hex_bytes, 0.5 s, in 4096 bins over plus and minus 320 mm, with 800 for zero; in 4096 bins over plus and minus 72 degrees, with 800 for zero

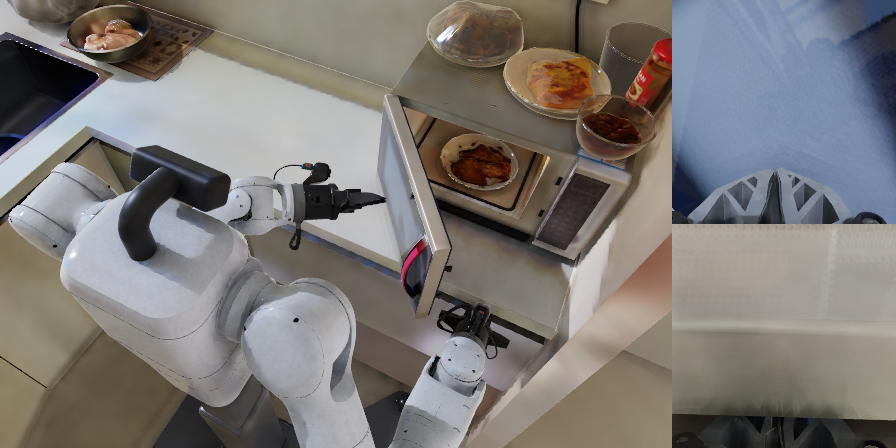R 325 1019 501, 43 45 78, 88 0 -48, 0. L 89 787 630, 97 17 19, 24 -85 -46, 0. Camera 951, 0 81 59, 100 0 0

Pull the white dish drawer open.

7BF7FD83D8077E17FFFFF800800800800800800FE2
